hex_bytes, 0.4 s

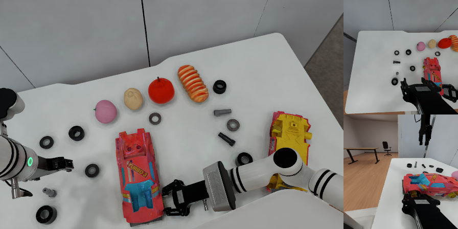R -25 724 107, -85 50 -17, -20 0 98, 30. L -254 560 147, -5 98 17, 96 0 28, 62. Camera 748, 0 89 45, 100 0 0

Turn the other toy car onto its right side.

7FA8058058148037F0FFF800800800800800800000
